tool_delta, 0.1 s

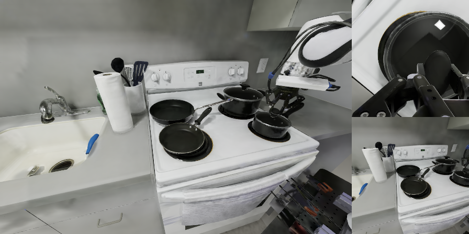R 465 293 504, 0 100 1, -86 -1 52, 35. Camera 404, -1 53 85, 100 2 0

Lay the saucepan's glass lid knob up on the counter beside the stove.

R496495446500500500465
